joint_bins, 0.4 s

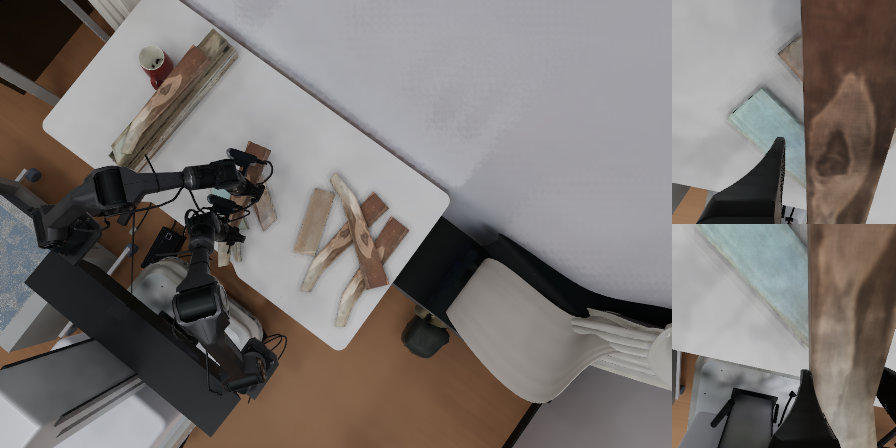R joints 50 125 -72 -2 42 36, 232 -16 106, -2 -2 -100, 29 -96 1, 48. L joints -36 139 -103 2 58 -56, 364 22 111, -1 -1 -100, 30 -95 0, 87. Camera 356 -325 1443, 7 5 -100, 59 -81 0

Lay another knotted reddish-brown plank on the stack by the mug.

128 128 128 128 128 128 13 128 128 128 128 128 128 226
